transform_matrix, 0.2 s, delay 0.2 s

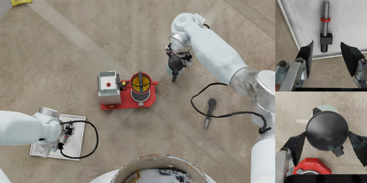R 556 -180 85, 0 0 -100, -70 -71 0, 66. L 353 265 43, 16 -7 -98, 41 91 0, 42. Camera 102 24 1435, 25 -3 -97, -11 -99 0
right matrix: 0.712 -0.702 0.004 0.556 -0.702 -0.712 0.000 -0.180 0.003 -0.003 -1.000 0.085; gripper: 0.066
left matrix: -0.897 0.412 0.162 0.353 0.405 0.911 -0.073 0.265 -0.177 0.000 -0.984 0.043; gripper: 0.042

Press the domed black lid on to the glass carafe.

right matrix: 0.714 -0.700 0.002 0.553 -0.700 -0.714 -0.001 -0.179 0.002 -0.001 -1.000 0.082; gripper: 0.024
left matrix: -0.897 0.412 0.162 0.353 0.406 0.911 -0.072 0.265 -0.178 0.001 -0.984 0.042
